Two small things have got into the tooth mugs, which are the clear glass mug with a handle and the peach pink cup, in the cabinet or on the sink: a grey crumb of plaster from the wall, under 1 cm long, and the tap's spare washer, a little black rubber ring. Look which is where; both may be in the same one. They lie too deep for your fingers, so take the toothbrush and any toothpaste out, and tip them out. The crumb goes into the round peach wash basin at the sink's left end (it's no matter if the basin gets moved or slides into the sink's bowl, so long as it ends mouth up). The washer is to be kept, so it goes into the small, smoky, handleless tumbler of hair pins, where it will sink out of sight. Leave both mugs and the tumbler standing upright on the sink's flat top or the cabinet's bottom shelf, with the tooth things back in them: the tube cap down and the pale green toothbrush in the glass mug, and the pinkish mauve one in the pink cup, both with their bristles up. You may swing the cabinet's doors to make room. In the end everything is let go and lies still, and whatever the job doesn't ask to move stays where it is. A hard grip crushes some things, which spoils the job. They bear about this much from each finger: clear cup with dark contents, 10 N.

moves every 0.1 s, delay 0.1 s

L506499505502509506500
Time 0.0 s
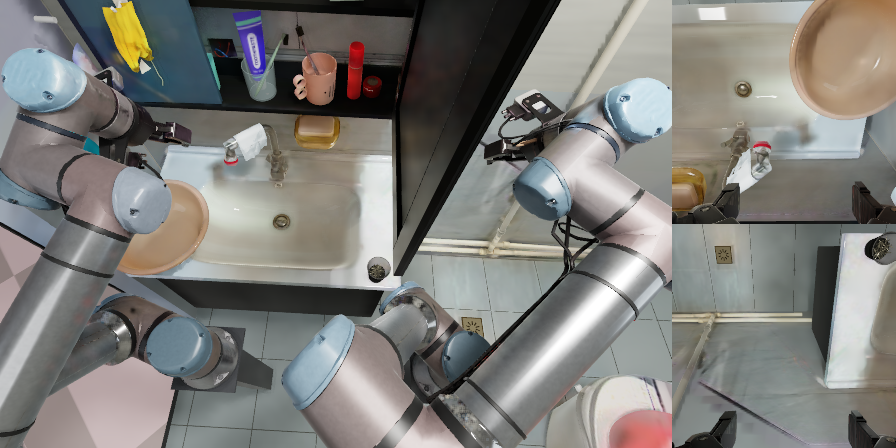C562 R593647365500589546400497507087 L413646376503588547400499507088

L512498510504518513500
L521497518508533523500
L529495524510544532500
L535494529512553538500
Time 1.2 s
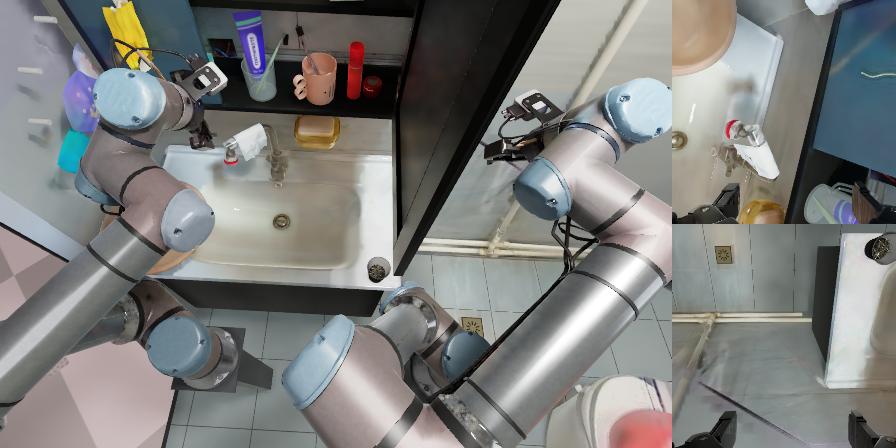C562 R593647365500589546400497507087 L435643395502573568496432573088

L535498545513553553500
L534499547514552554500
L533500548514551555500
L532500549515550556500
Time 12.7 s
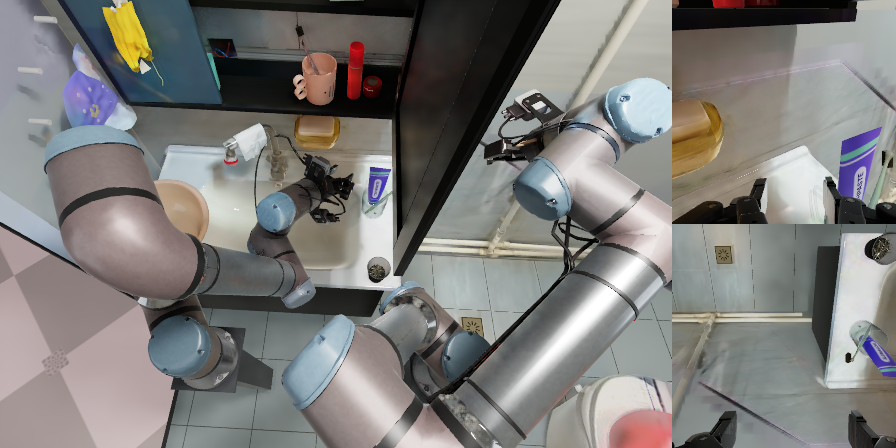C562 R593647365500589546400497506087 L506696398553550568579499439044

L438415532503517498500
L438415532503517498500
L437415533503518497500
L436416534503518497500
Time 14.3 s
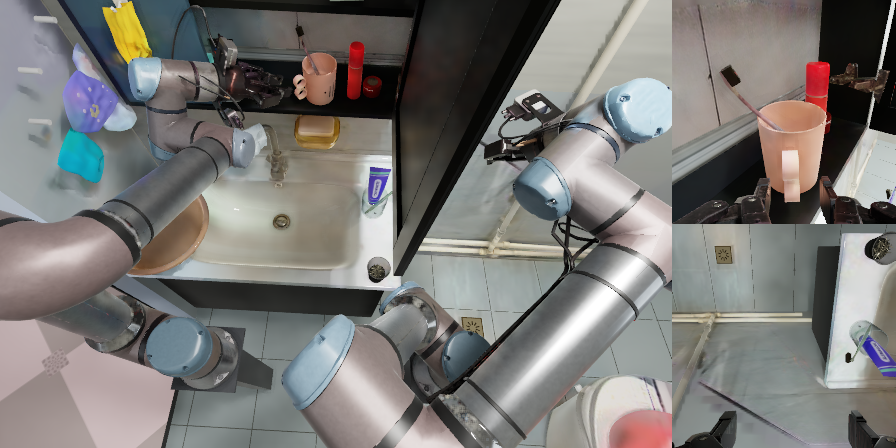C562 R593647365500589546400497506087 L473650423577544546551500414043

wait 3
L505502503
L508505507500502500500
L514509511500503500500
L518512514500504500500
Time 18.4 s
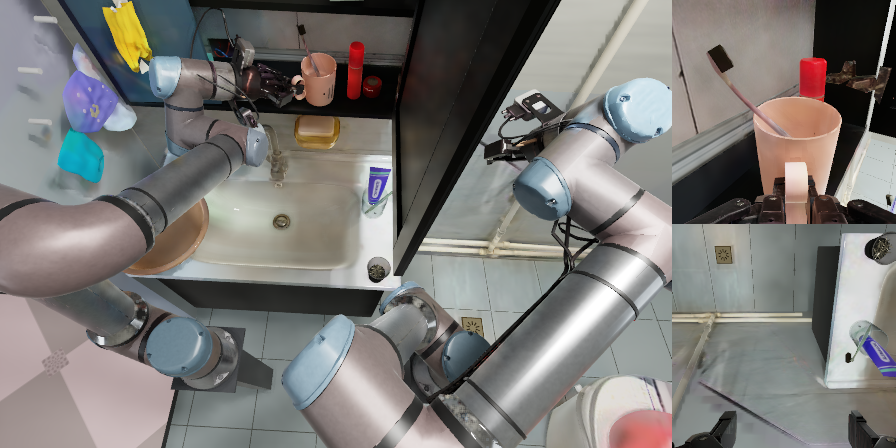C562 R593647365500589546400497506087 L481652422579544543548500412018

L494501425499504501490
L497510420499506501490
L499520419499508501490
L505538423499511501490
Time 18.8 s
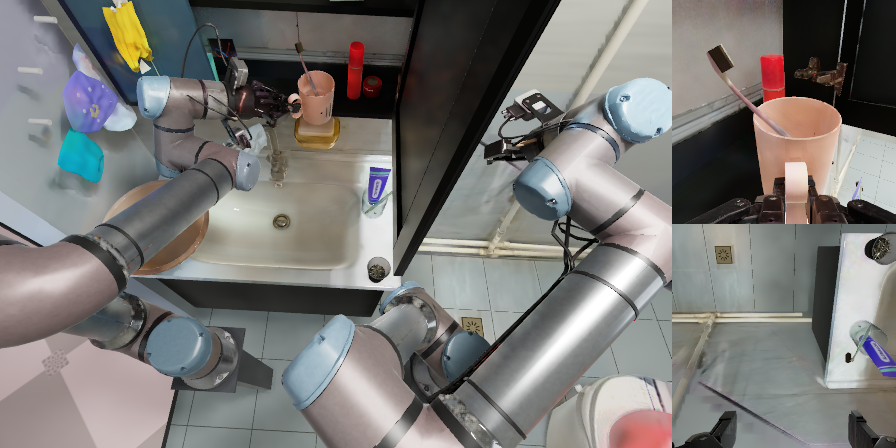C562 R593647365500589546400497506087 L480653405580545540545500411018

L510554428500513500490
L515570434500515500490
L519581438500516500490
L521586440500517500490
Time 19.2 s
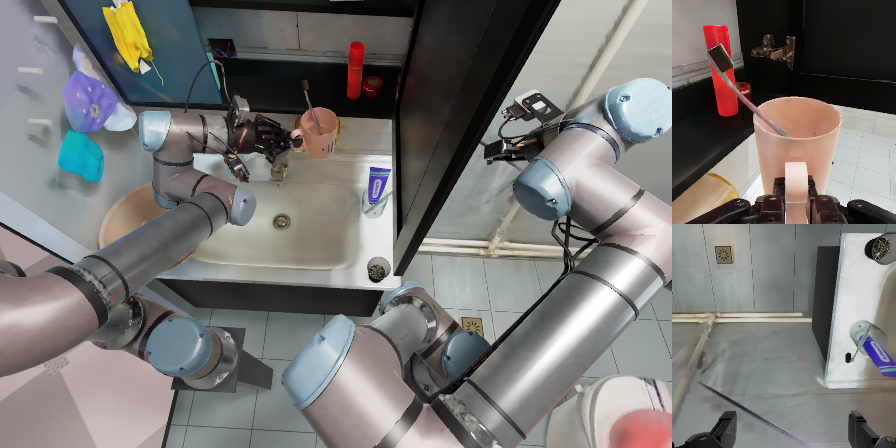C562 R593647365500589546400497506087 L483667388584545531535500406018

L522588441500517500490
R491514501501496503500 L526586444500517500490
R483527501502493505500 L530584446500517500490
R469549502503487509460 L542579454500517500490
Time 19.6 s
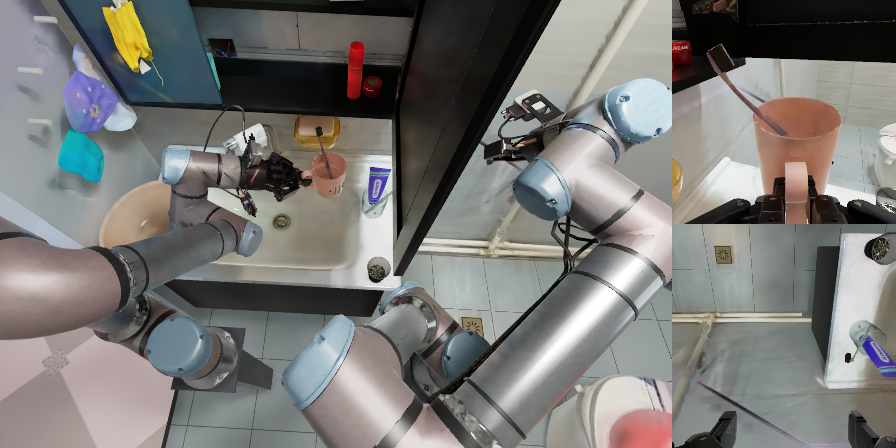C562 R593648365499589546400497506087 L488686376587545520523500403018

R458566503504482512460 L553575462500517500490
R449580504505479515460 L566570471500518500490
R443589504506476517490 L576567477500518500490
R441592504506476517464 L582565481500518500490
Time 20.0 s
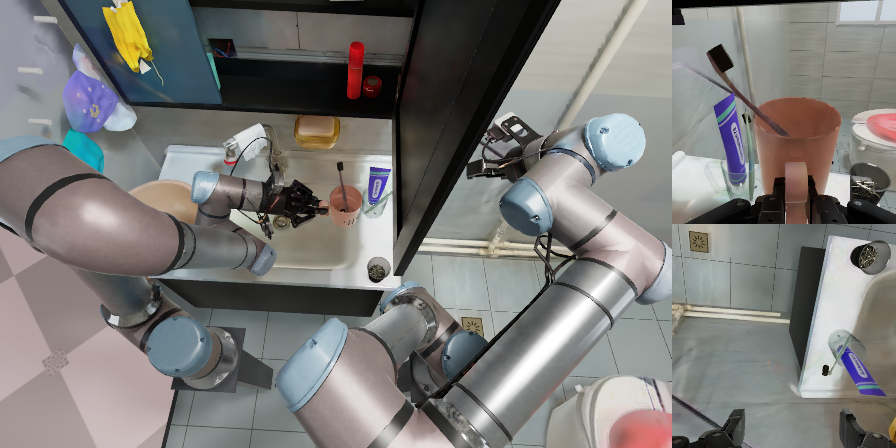C562 R584662365485587547401487492069 L500704367589545507509500400018

R441593504506475518478 L584565483500518500490
R441592504506476517491 L582562484500516500490
R441591504506476517493 L579559484500515500490
R444586503506477517500 L570550485500511500490
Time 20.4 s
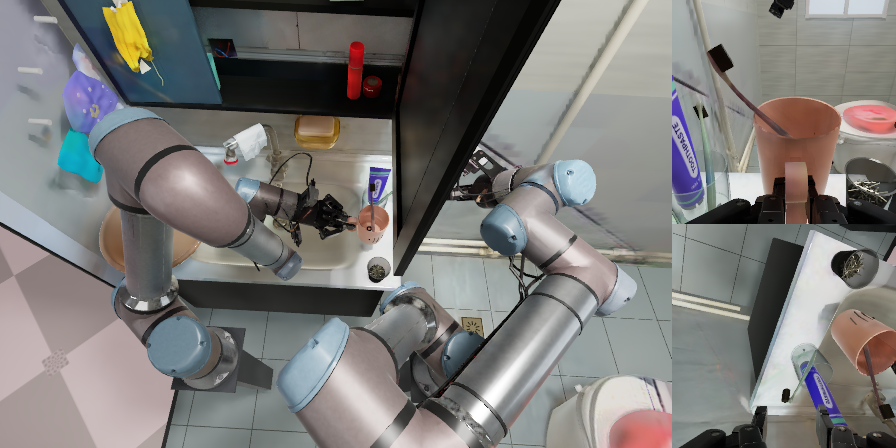C562 R568687367460580545409473469040 L522721363589545493492499400018

R447582502505478516500 L562542487500508500490
R457565501504482513500 L547530490500504500490
R466551500503486510500 L534521493
R479530500502492506500 L520512496
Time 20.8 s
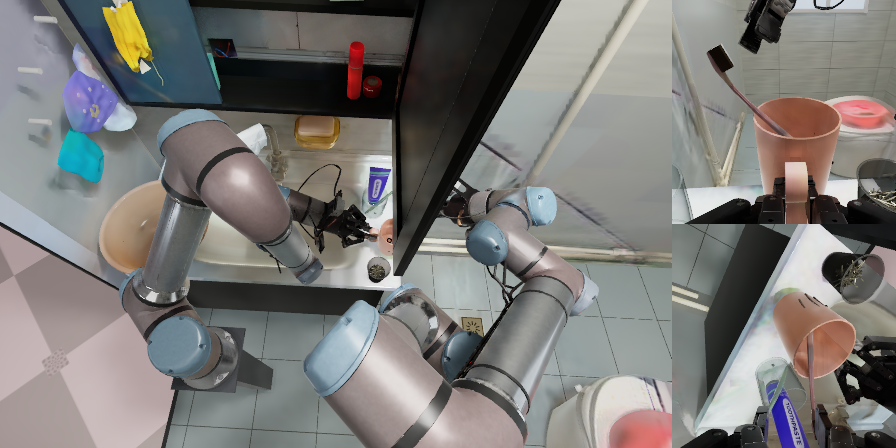C562 R558704367445573540419464454040 L534729360588545488486500401018

R490514500501496503500 L510506498
R496505500 L504502499
L502501500
hold
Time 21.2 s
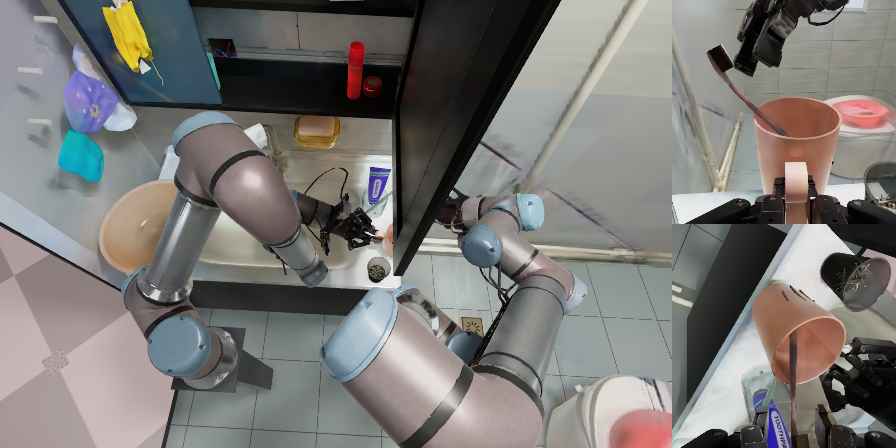C562 R554709367441571538422462450040 L538731359588545487486500401018

hold
R496504502
R492509504500501500500
R486516507
R482521509
R480523511
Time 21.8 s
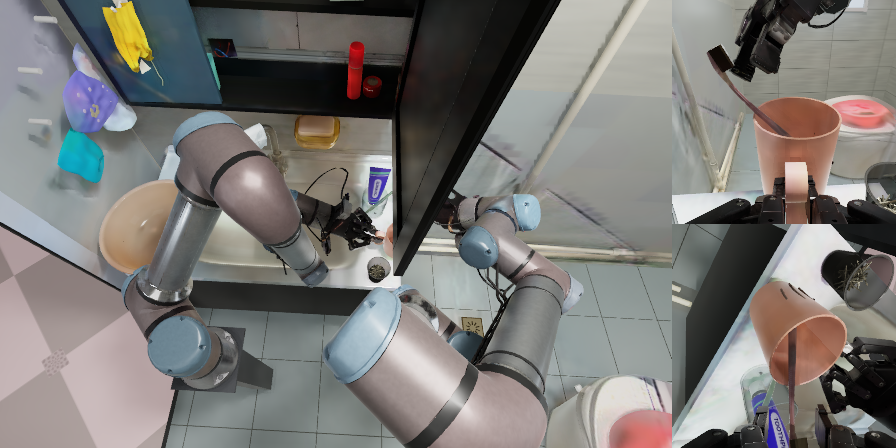C562 R552711368441571539422462450040 L538732360588545487486500401018

R480523511
R485518509
R490512506
R494507503500500500460
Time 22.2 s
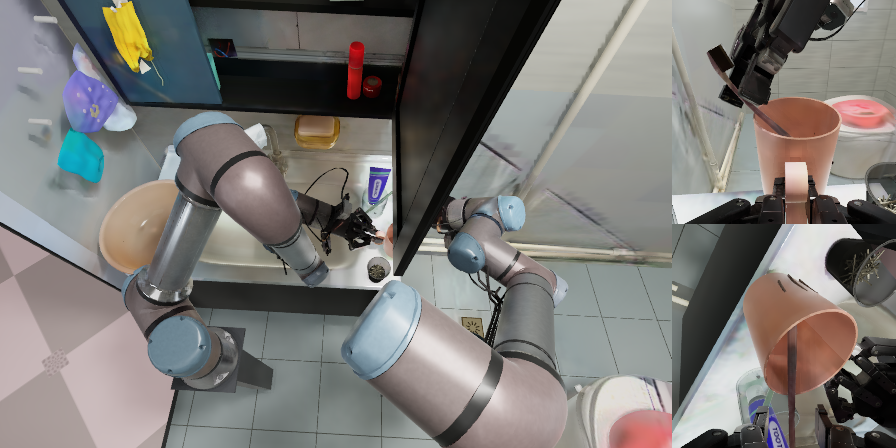C562 R548716371441571539422462450040 L538732360588545487486500401018

R497503501500500500460
R498502500500500500460
hold
R499501500500501500471
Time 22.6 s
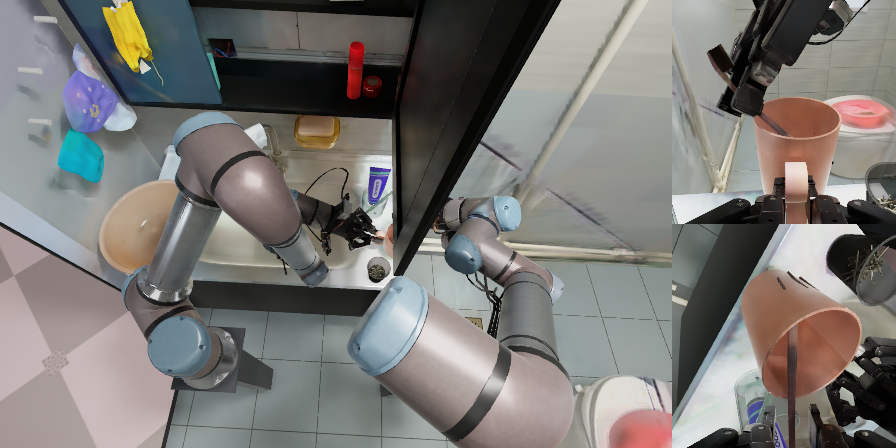C562 R547717371441571539422462450015 L538732360588545487486500401018

R500500500500501500485
R500489505499500500494
R500477510499500500494
R499458517500500500494
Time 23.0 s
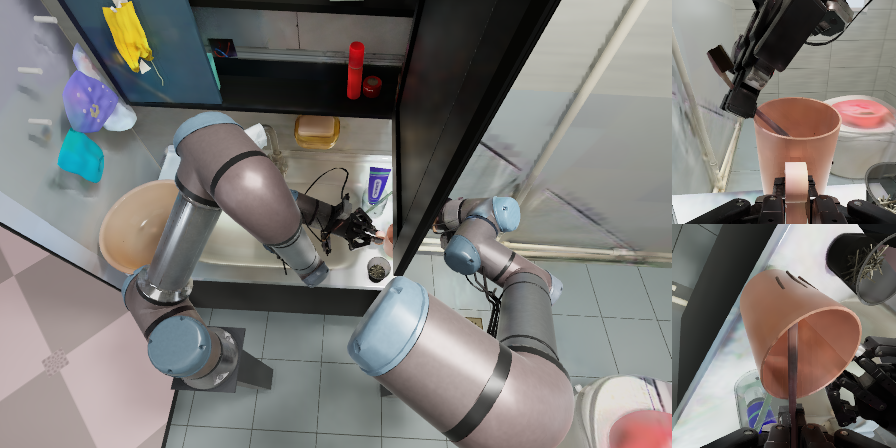C562 R547716371441571539422461451006 L538732360588545487486500401018

R500443524
R501433528
R502426532500500499494
R509432533498500497494
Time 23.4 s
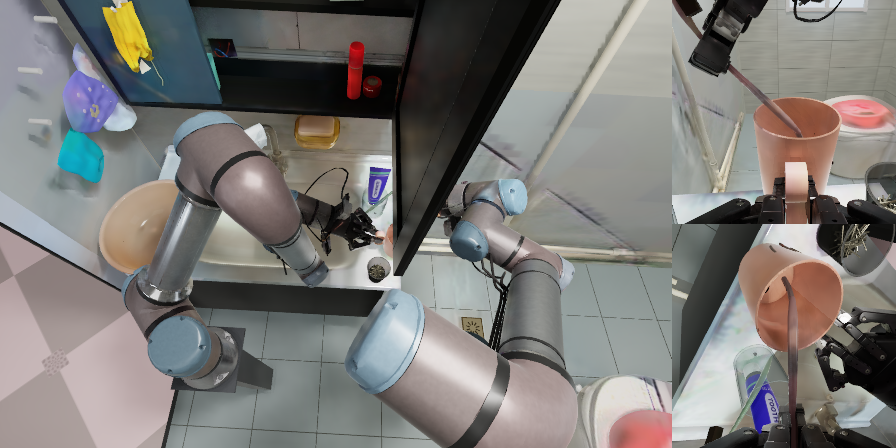C562 R547705376441571539422461451006 L538732359588545487486500401018

R516440533496500495494
R522457529495500493494
R527472525494500491494
R521485516495500493494
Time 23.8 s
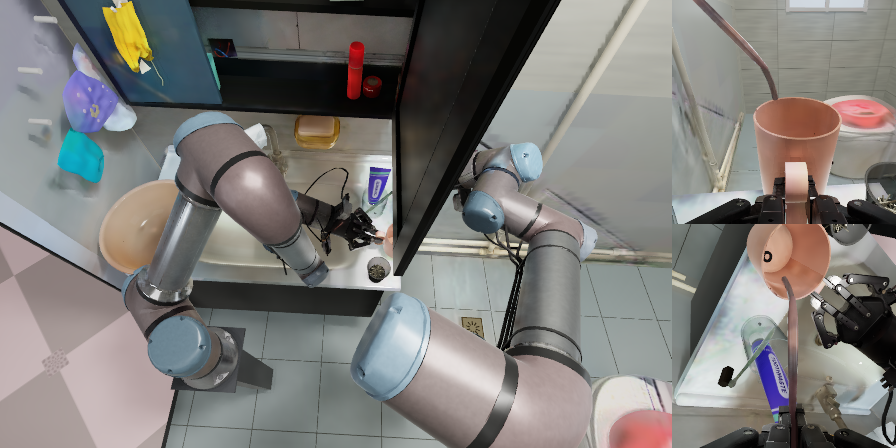C562 R550690385444574537420463452006 L538732359588545487486499401018

R515494509497500495495
R508498504498500497494
R504500501
R502500500
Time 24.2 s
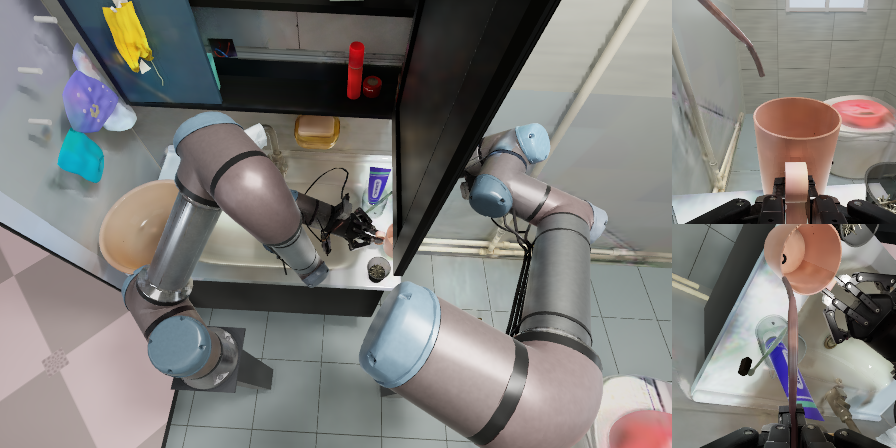C562 R554689387447577535419465453006 L538732359588545487486500401018

hold
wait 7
L500494500507503501490
L500488500514507503490
L500479500525513505490
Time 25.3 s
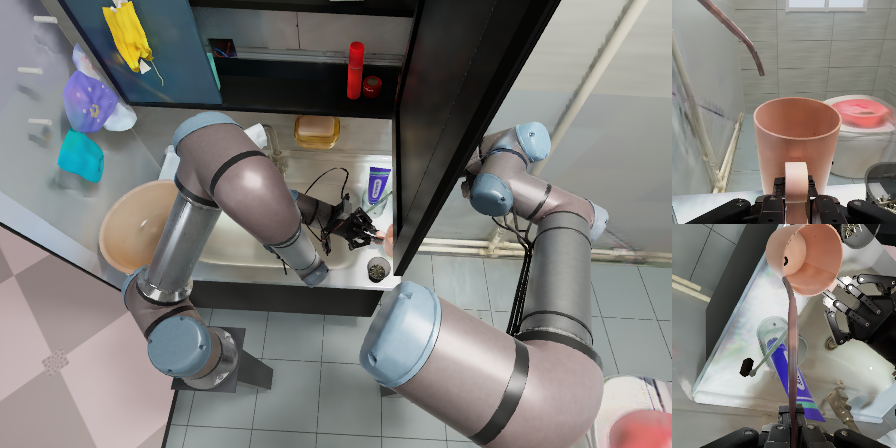C562 R554688387448578534419466453006 L538731360588546487485501401018

L500472500534518507490
L499467500540522508490
L499464500545525508490
L499466499545528508490
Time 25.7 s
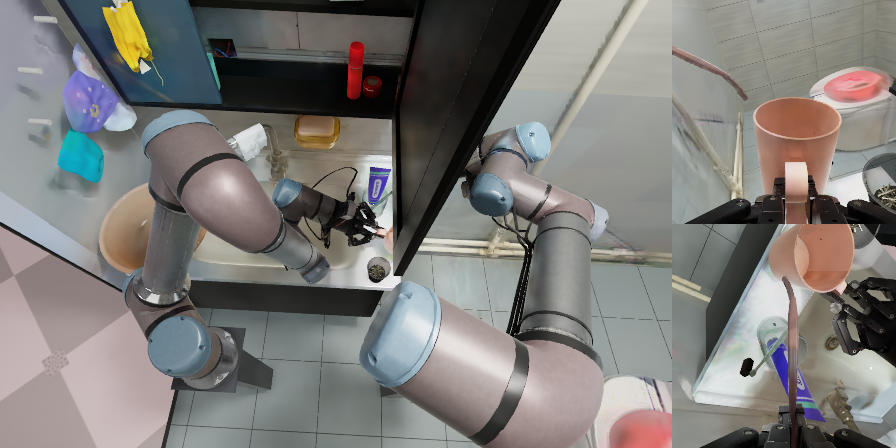C562 R554688387448578534419466453006 L538725360584553489472524407018

L500469498545530507490
L501473497543533507490
L502475497542534507490
L503478496540535506490
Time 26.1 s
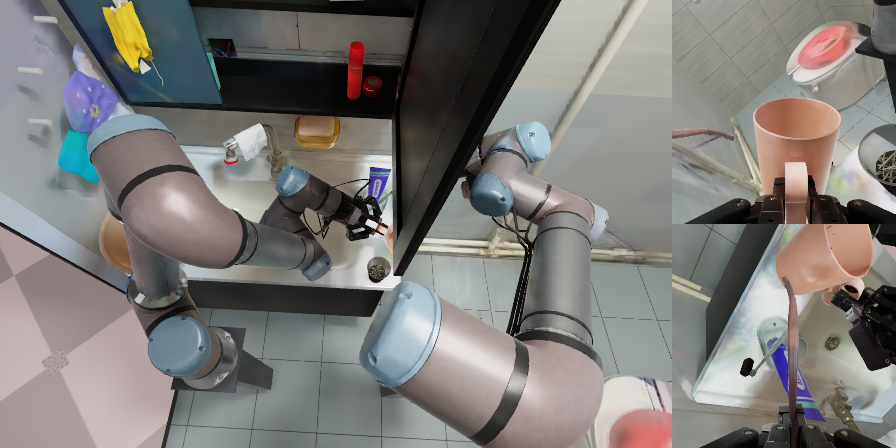C562 R554688387448578534418466453006 L538717360577563491449552431018

L503479496539534505490
L503483495536534504490
L503487495533533503490
L503491494531532502490
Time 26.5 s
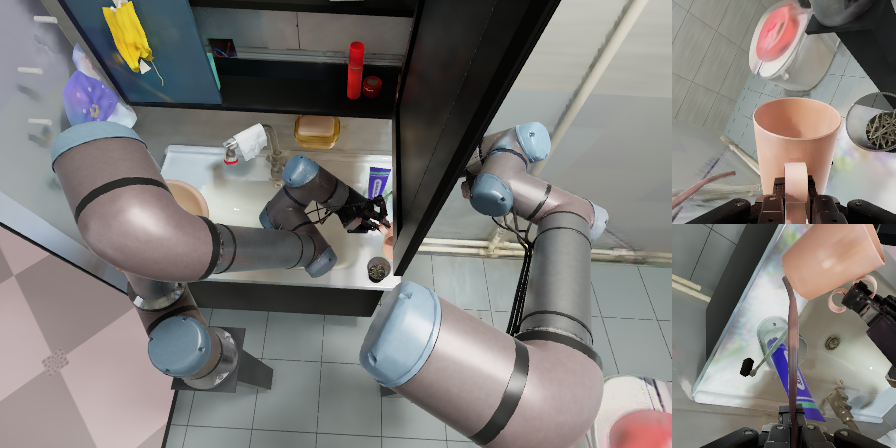C562 R554688387448578534419466453006 L539712359571570491431567473018

L503494494529532501490
L503495494527531501490
L503495494526530501490
L503496495522526501490
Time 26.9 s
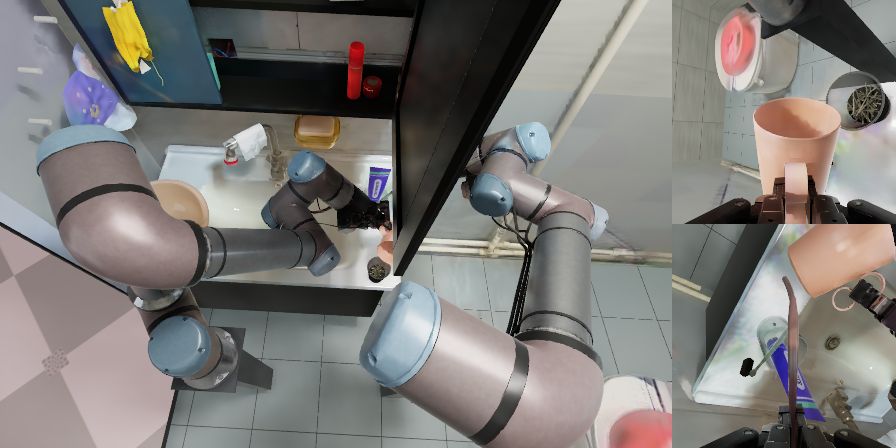C562 R554688387448578534419466453006 L539711357568573490427568504018

L503496495519522500490
L502497497513515500490
L501498498507509500490
L501499499504504500490
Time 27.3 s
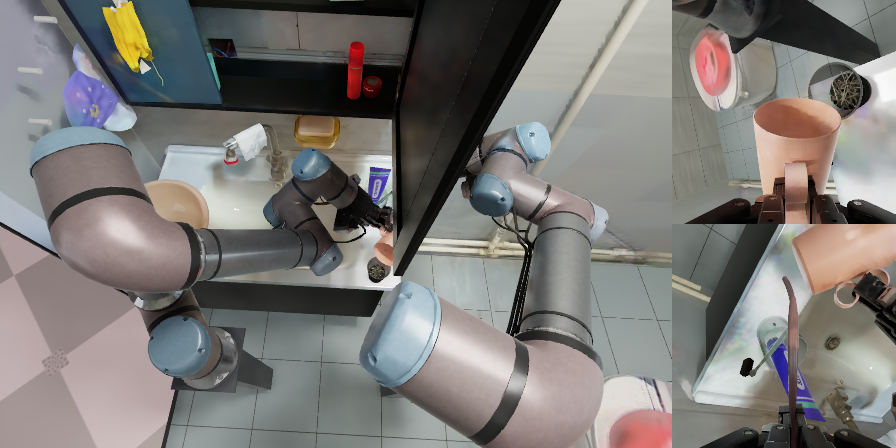C562 R554688387448578534419466453006 L539710356565575489430565530018

hold
hold
hold
hold
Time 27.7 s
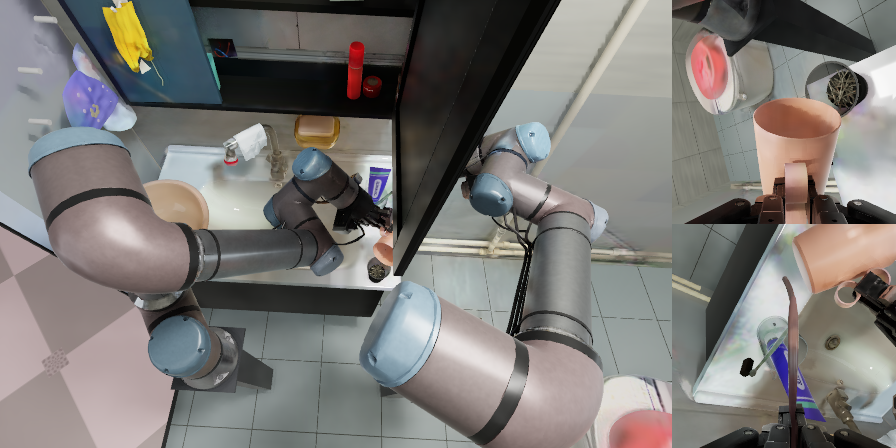C562 R554688387448578534419466453006 L540710356565575490430564532018

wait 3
L499499497503502497490
L498498495507504494490
L497495490513507489490
L496493487518510485490
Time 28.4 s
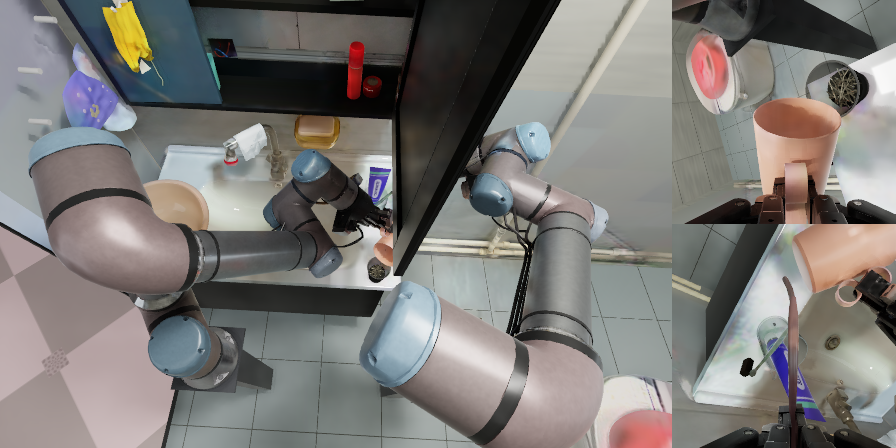C562 R554688387448578534419466453006 L540709355567574491433565536018

L494491484522511481490
L492490482524511479490
L490490482524509479490
L488492483523508479490
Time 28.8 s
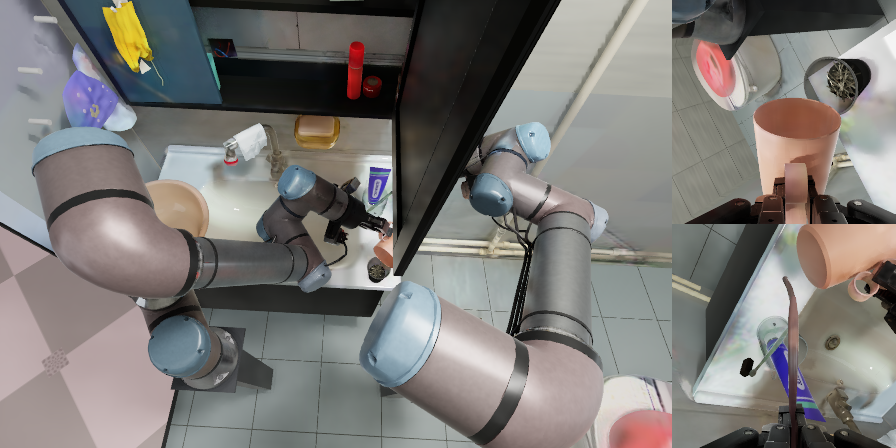C562 R554688387447578534419466453006 L538707352577563497448566554018

L487493485520505481490
L487495486517504483490
L488497488515502486490
L489498490513501487490
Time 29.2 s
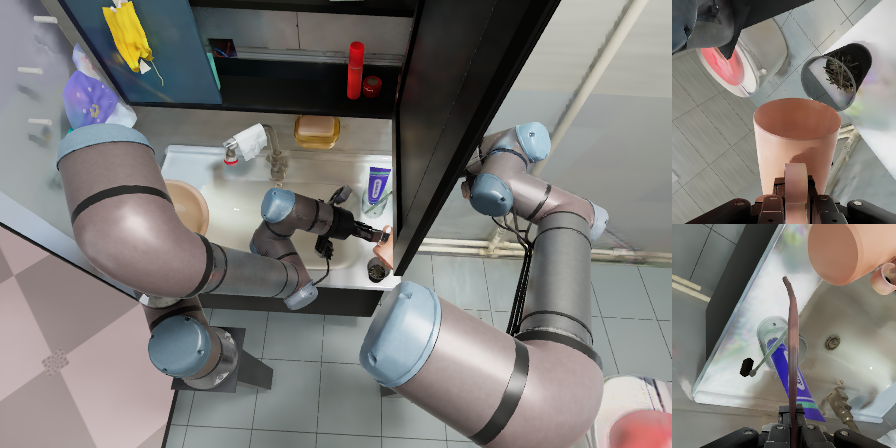C562 R554688387447578534419466453006 L536705348586550503460563567018

L491500491511500489490
L491500492510500490490
L492501492509500490490
L492501493509500491490
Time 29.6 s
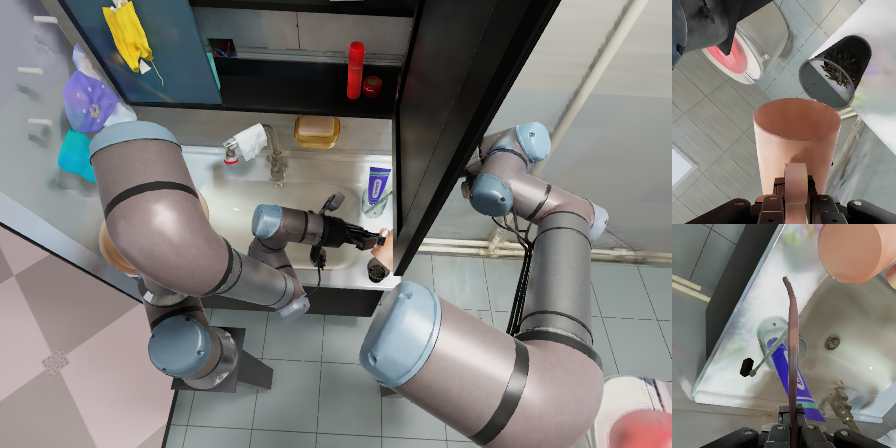C562 R554688387447578534419466453006 L534705346590542507466560572018

L492501493509500491490
L492501493510500491490
L492501492510500490490
L492501492510500490490
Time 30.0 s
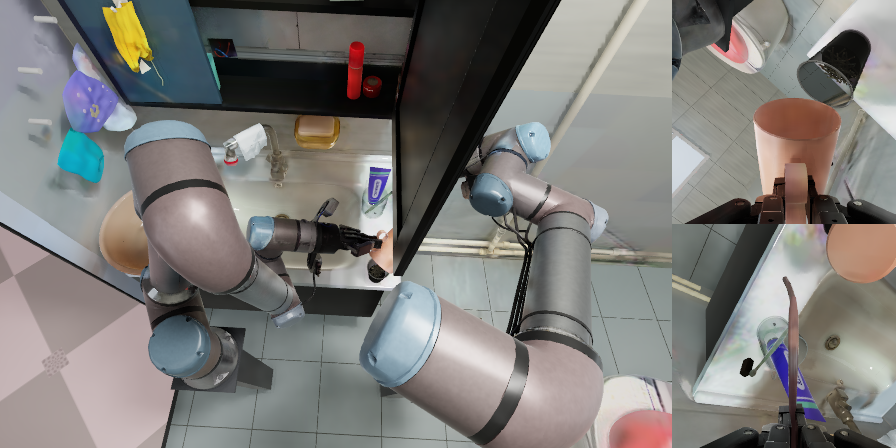C562 R554688387447578534419466453006 L532705344594533511471556577018

L491502492510500490490
L491502492510500490490
L492503493509500491490
L492503493509500491490
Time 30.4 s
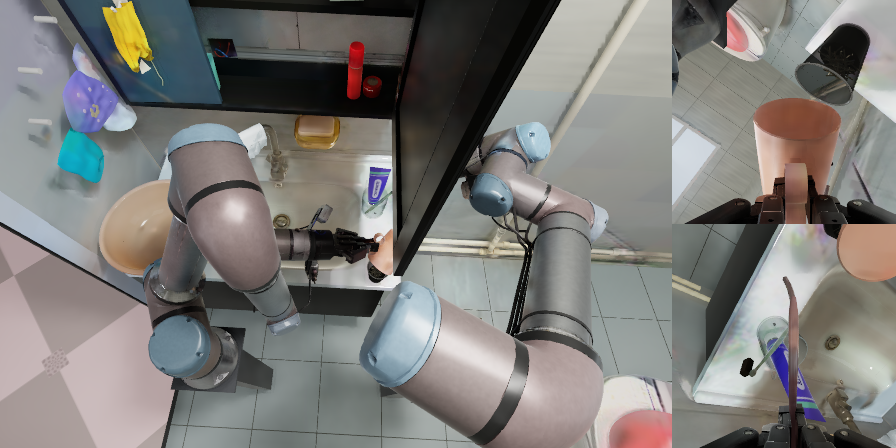C562 R554688387448578534419466453006 L530705342596524513476552582018

L494502494507500493490
L495502496505500495490
L497502497503500497490
L499501499
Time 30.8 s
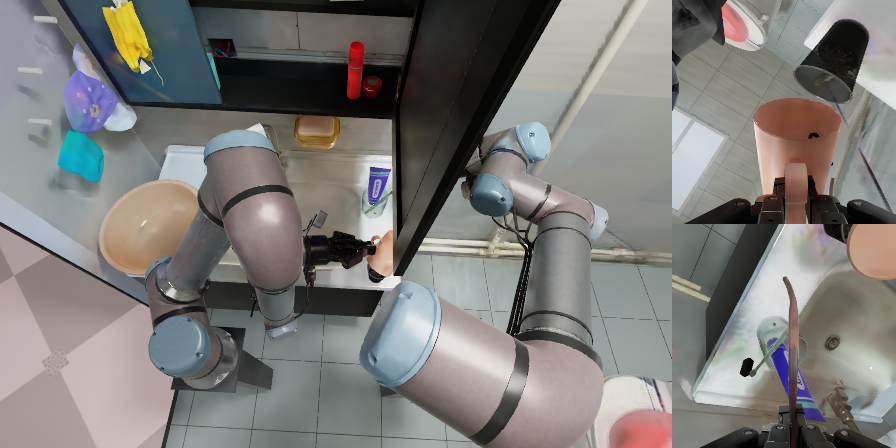C562 R554688387448578534419466453006 L528705341597518514478549585018

hold
hold
hold
hold
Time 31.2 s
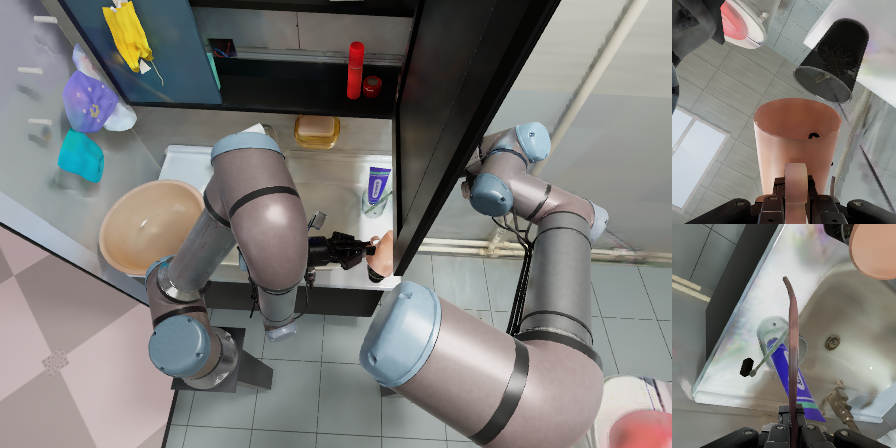C562 R554688387448578534419466453006 L528705341597517514479548585018

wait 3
L500501498502501500490
L499501497504502500490
L499501494508503500490
L499501492511505500490
L498501490514506500490
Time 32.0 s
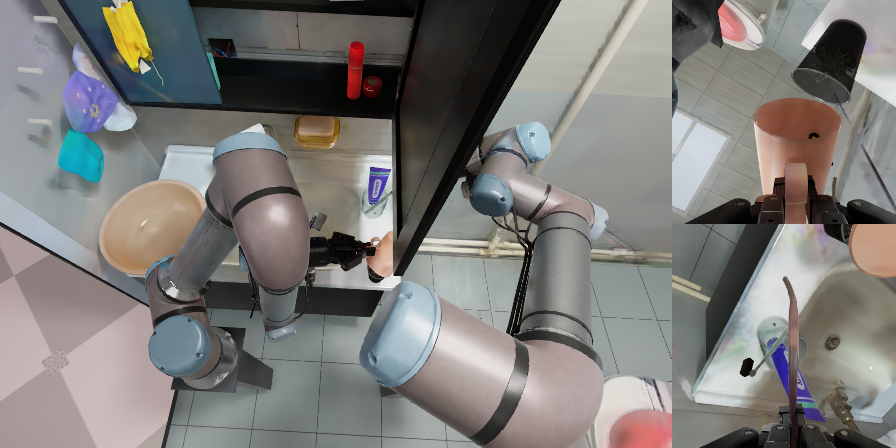C562 R554688387448578534419466453006 L528706340598517514480544587018

L498501489515506500490
L497501489516506500490
L497501489515506499490
L497501490515507498490
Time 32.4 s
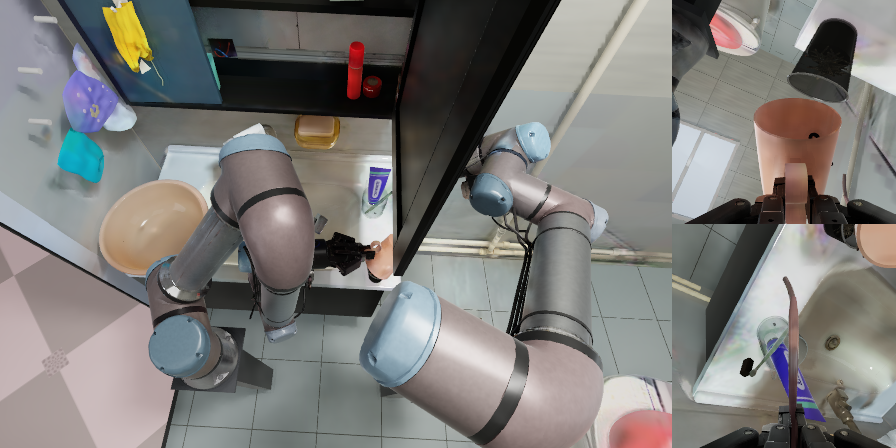C562 R554688387448578534419466453006 L528706338598516511484534593018

L496501490515507497490
L496500492513506497490
L496500493512506497490
L497500495508504498490
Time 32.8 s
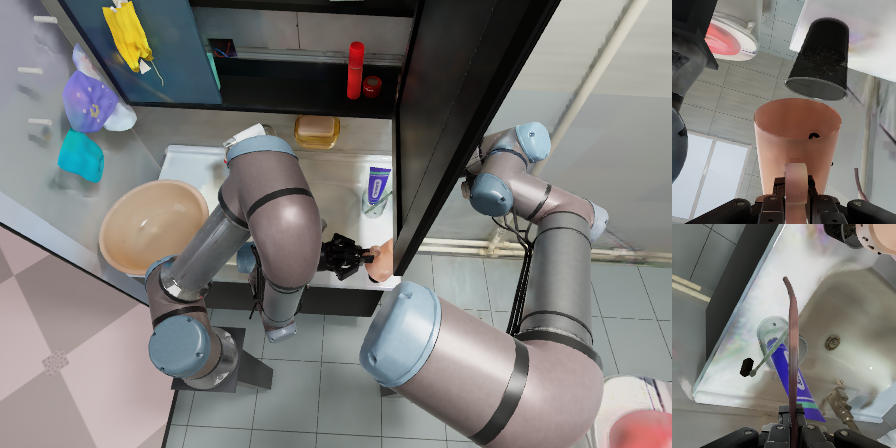C562 R554688387448578534418466453006 L527706335599512507490522597018

L498500497505502498490
L499500498503501499490
hold
hold
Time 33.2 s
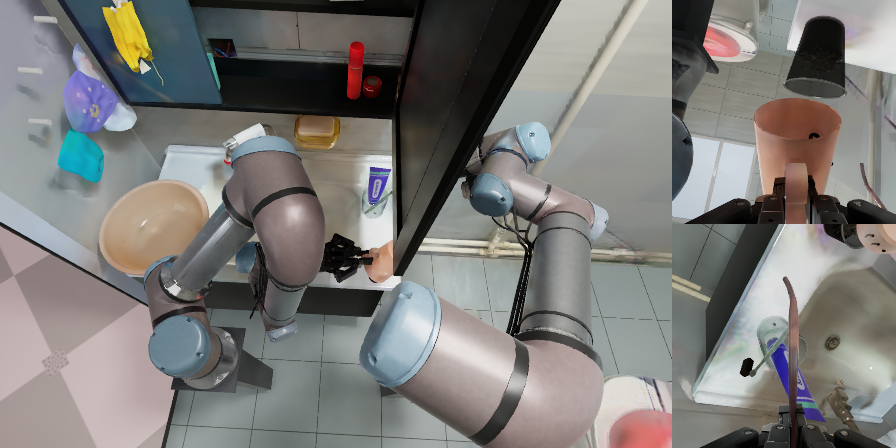C562 R554688387448578534418466453006 L527706335599511506492518598018

hold
hold
L504496504498496507490
L509493508496492514490
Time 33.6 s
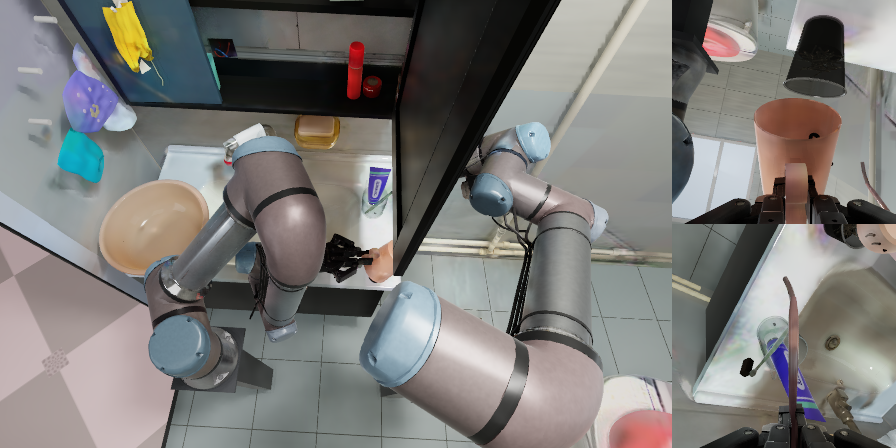C562 R554688387448578534418466453006 L527706334599511506492517598018

L516489512492485524490
L521487515488480532490
L523489515484476534490
L517491512486479529490
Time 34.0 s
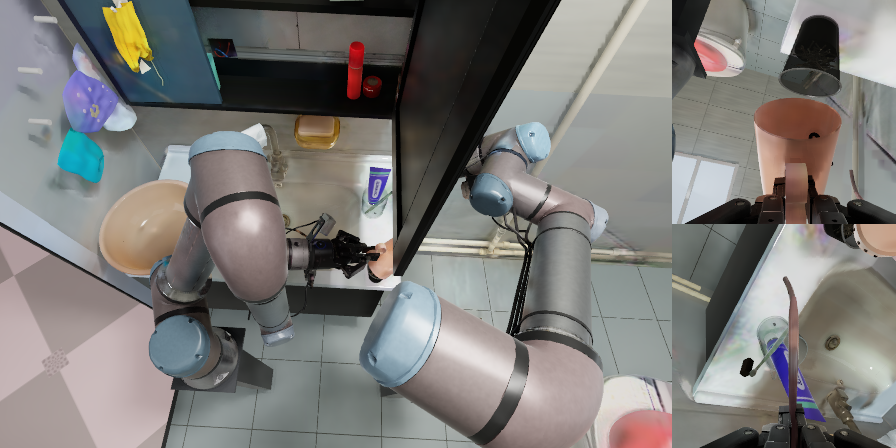C562 R554688387448578534418466453006 L532704338594531515477522595018

L517492513484475530490
L514493516481471528490
L512495518478467526490
L506497522476463524490
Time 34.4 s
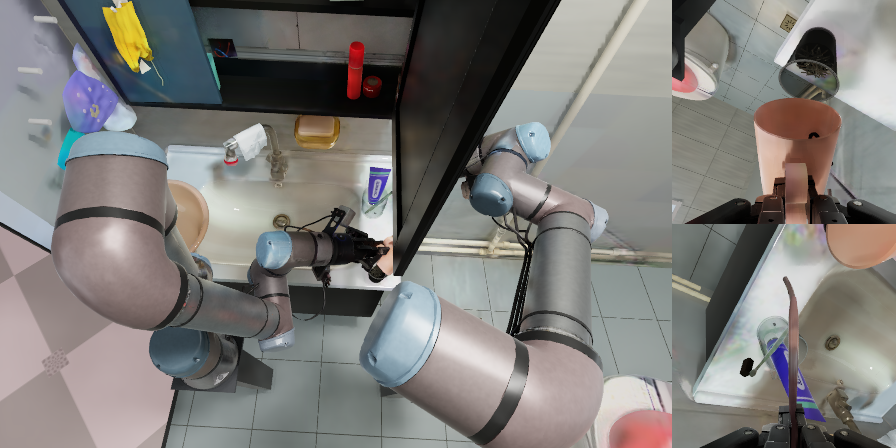C562 R554688387448578534418466453006 L536703340582552525457526586018

L501498524474460522490
L491500527473459520490
L483502528472458519490
L475505529470458518490
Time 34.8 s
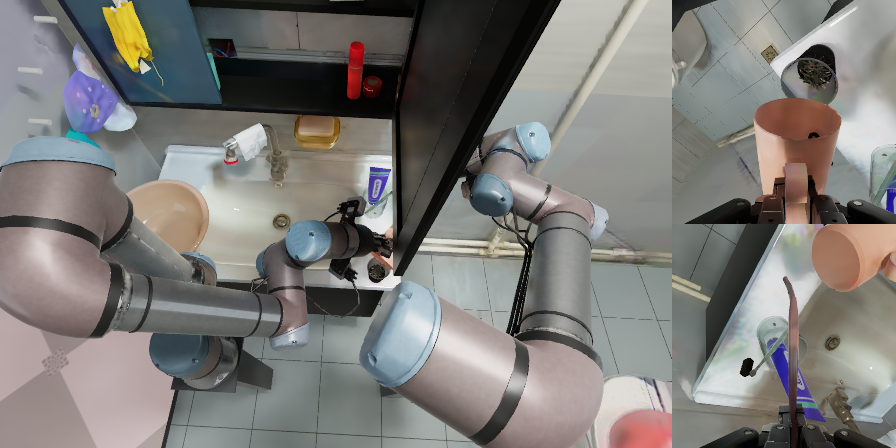C562 R554688387448578534418466453006 L537704347557575534424531557018

L469507531468458518490
L466510530465460517490
L465513530463462516490
L467519528460464515490
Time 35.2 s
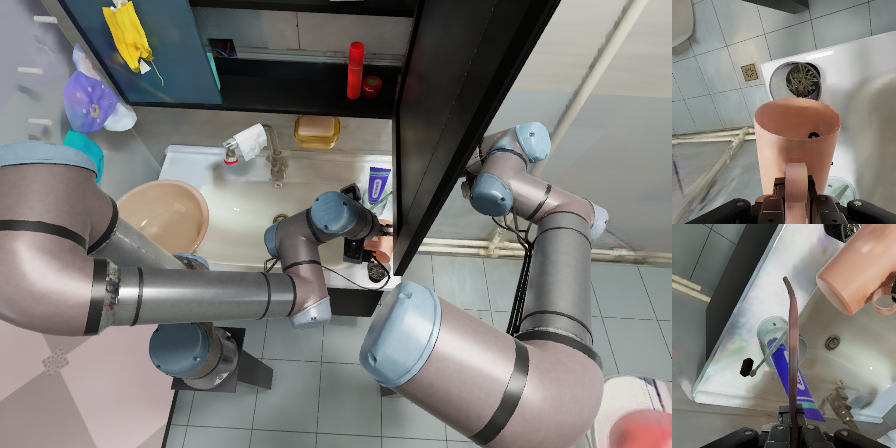C562 R554688387448578534418466453006 L530706354534590527406529519018

L469522526457466513490
L474526522455469511490
L478529519454471509490
L482528515457475506490
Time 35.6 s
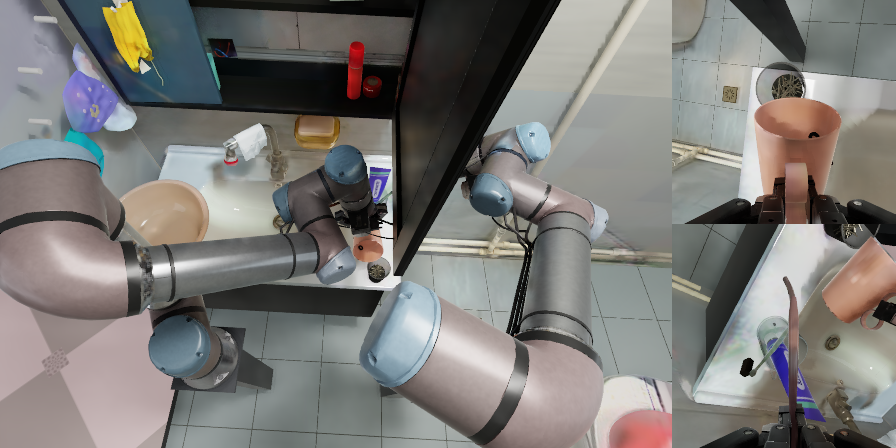C562 R554688387448578534418466453006 L523711359521598504403521488018

L484526512461479503490
L489518508473485501490
L493511504483491500490
L496505502491495499490
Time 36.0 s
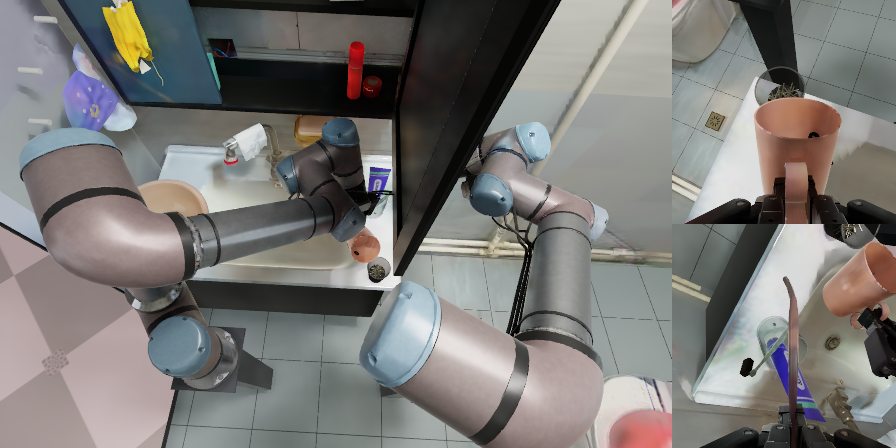C562 R554688387448578534418466453006 L519718362520595475407510465018

L498502501496497500490
hold
hold
hold
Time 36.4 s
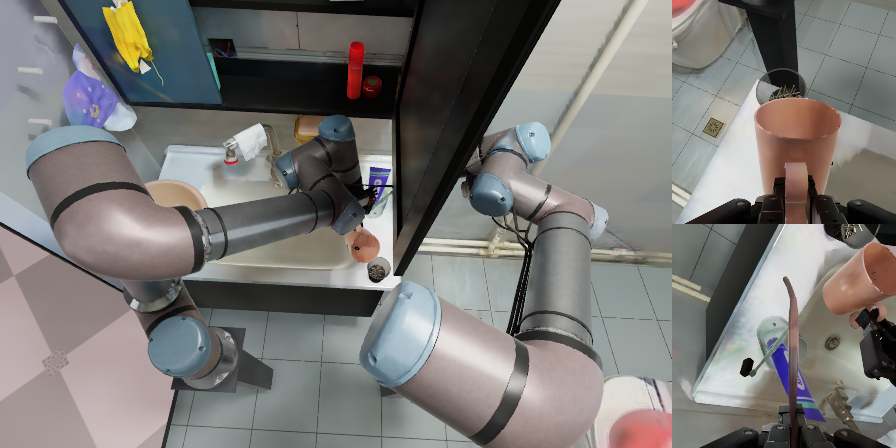C562 R554688387448578534418466453006 L519719362521594472408509462018

hold
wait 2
L502495499506504500490
L504490498513508500490
L508482495523514500490
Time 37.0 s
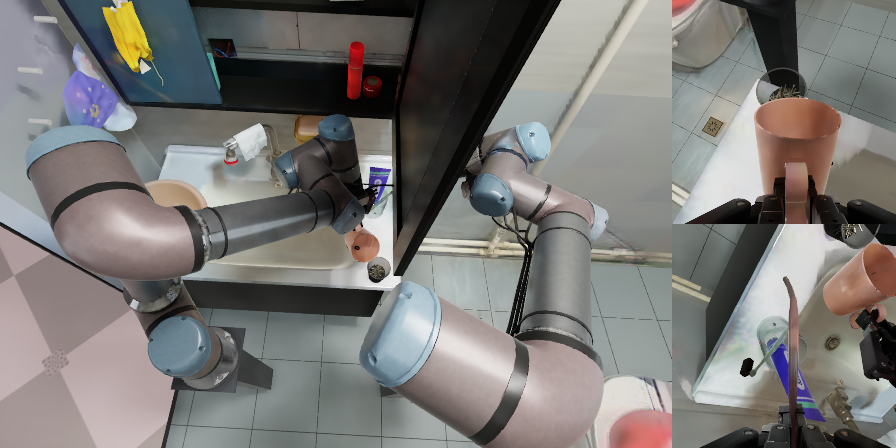C562 R554688387448578534418466453006 L519718363520594474408509463018

L511476492531518500490
L513473488538522498490
L515470485542525497490
L517472482542528495490
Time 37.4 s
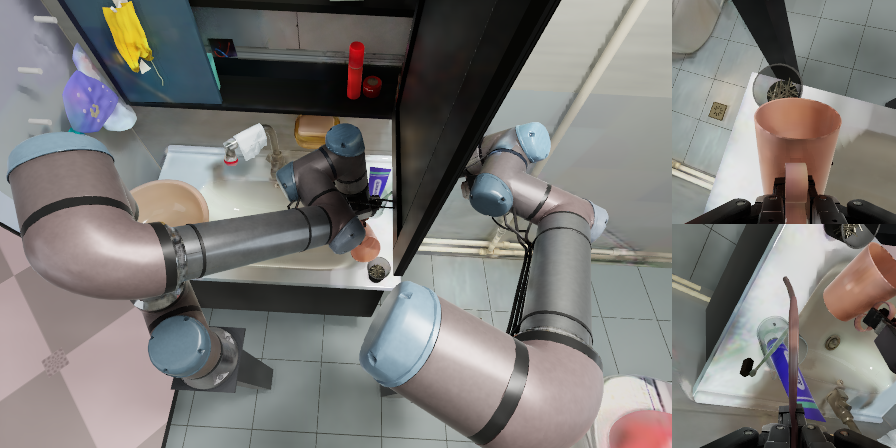C562 R554688387448578534418466453006 L522713360518598497403517482018

L519473479541530493490
L521477476539532492490
L522480474537533491490
L522483472534535491490
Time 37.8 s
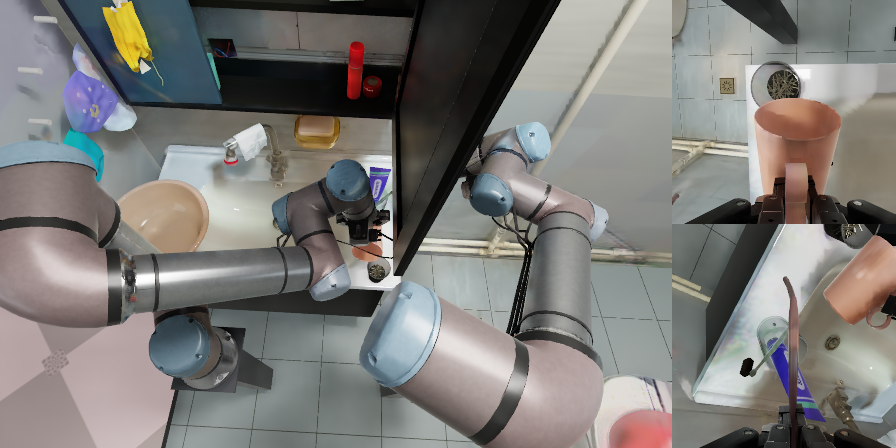C562 R554688387448578534418466453006 L526707356524595522403522509018

L521486472532536490490
L521489471530538491490
L520492471529540491490
L518494472527541491490
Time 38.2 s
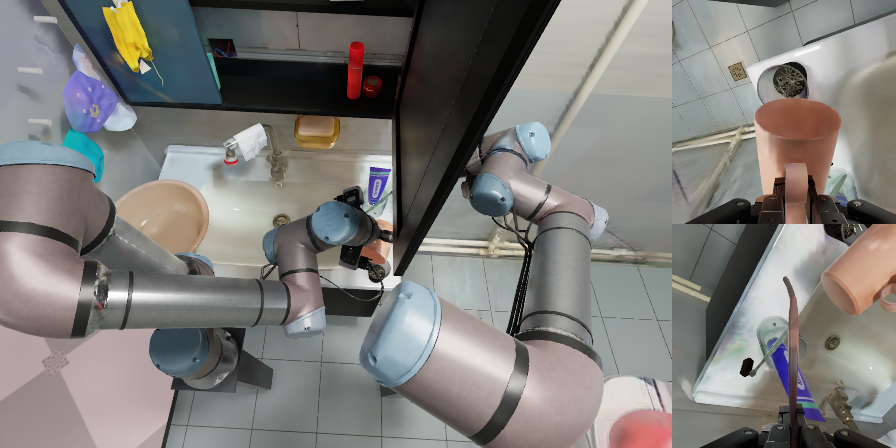C562 R554688387448578534418466453006 L532704349542583537415522548018

L517495472526541491490
L514496474524539491490
L511498475523537491490
L507499478521532490490
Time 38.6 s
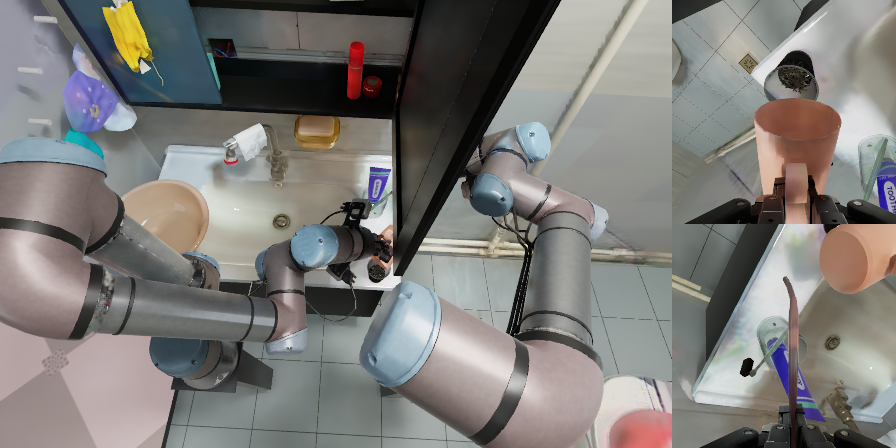C562 R554688387448578534418466453006 L536703343560571536437514577018

L504500480519528489490
L499500484516522487490
L495500487513518486490
L491501490510514485490
